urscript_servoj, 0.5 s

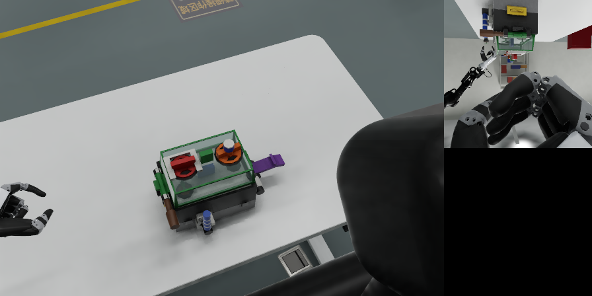R joints 61 -72 -27 72 -81 -13 29, 329 -423 76, -12 63 -77, 98 19 0, 56, tips -69 105 189, -74 180 204, -73 119 151, -92 124 140, -112 129 130. L joints -57 70 4 -78 34 -5 -25, 439 322 244, 14 -95 -27, 99 15 0, 32, tips 49 112 185, 52 180 196, 53 126 143, 74 131 135, 94 134 126. Camera -26 173 968, 51 -22 -83, -39 -92 0
servoj([1.0699, -1.2623, -0.4727, 1.2530, -1.4106, -0.2307, 0.5071]) # right
rq_move(101) # right
set_thumb([-0.069, 0.105, 0.189]) # right
set_index([-0.074, 0.180, 0.204]) # right
set_middle([-0.073, 0.119, 0.151]) # right
set_ring([-0.092, 0.124, 0.140]) # right
set_little([-0.112, 0.129, 0.130]) # right
servoj([-0.9924, 1.2190, 0.0721, -1.3539, 0.5943, -0.0786, -0.4403]) # left
rq_move(166) # left
set_thumb([0.049, 0.112, 0.185]) # left
set_index([0.052, 0.180, 0.196]) # left
set_middle([0.053, 0.126, 0.143]) # left
set_ring([0.074, 0.131, 0.135]) # left
set_little([0.094, 0.134, 0.126]) # left

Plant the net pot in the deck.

servoj([0.9994, -1.2167, -0.4780, 1.1442, -1.3496, -0.2665, 0.5787]) # right
rq_move(87) # right
rq_move(156) # left
set_thumb([0.049, 0.113, 0.185]) # left
